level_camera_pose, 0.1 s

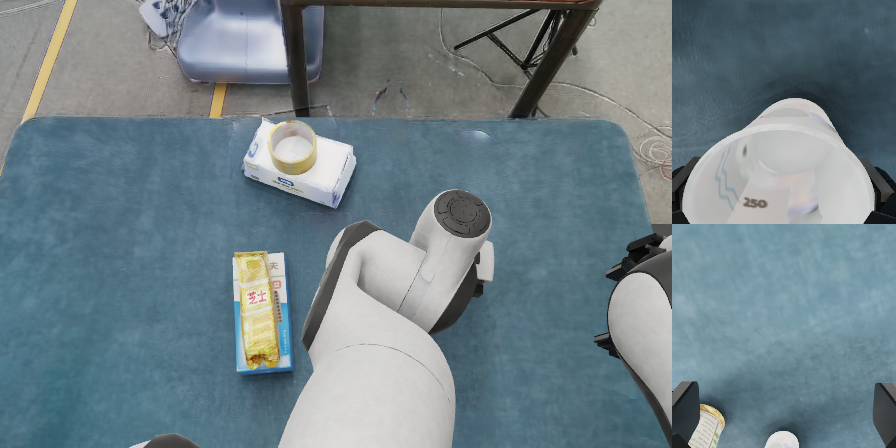R 354 575 123, 0 100 0, -38 0 -93, 85. L 151 814 218, 0 100 0, -15 0 -99, 69. Camera 883, 0 92 39, 100 0 0
R589644281500600500462500407085 L538704305500600500485500401069

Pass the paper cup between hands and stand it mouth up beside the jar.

L538704304500600500485500401070
